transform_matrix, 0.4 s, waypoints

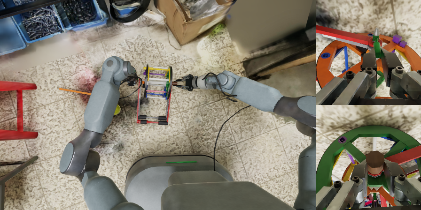R 464 10 98, 7 70 -71, -100 7 -4, 22. L 477 228 137, 4 -26 -97, 100 2 4, 9. Camera 293 200 1105, 5 -9 -100, -1 -100 9
right matrix: -0.021 -0.997 0.071 0.464 -0.709 0.065 0.703 0.010 -0.705 -0.036 -0.708 0.098; gripper: 0.022
left matrix: -0.011 0.999 0.045 0.477 0.966 0.022 -0.257 0.228 -0.258 0.040 -0.965 0.137; gripper: 0.009

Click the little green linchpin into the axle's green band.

right matrix: -0.020 -0.997 0.070 0.464 -0.708 0.064 0.703 0.010 -0.706 -0.035 -0.708 0.098; gripper: 0.000
left matrix: -0.009 0.999 0.045 0.477 0.966 0.020 -0.256 0.228 -0.257 0.041 -0.966 0.135; gripper: 0.000
